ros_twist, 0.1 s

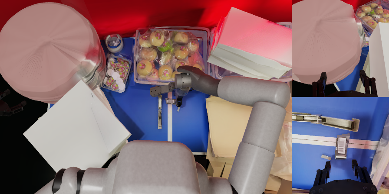R 356 -106 51, -10 -1 -100, 98 16 -10, 47. L 257 532 339, 70 -40 -59, -48 -88 3, 72. Camera 123 34 1162, 21 1 -98, 7 -100 0

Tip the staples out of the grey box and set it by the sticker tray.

right_twist: {linear: {x: 0.002, y: 0.004, z: 0.008}, angular: {x: -0.01, y: -0.03, z: 0.03}}
right_gripper: {position: 0.048}
left_twist: {linear: {x: 0.000, y: 0.000, z: 0.000}, angular: {x: 0.00, y: 0.00, z: 0.00}}
left_gripper: {position: 0.072}
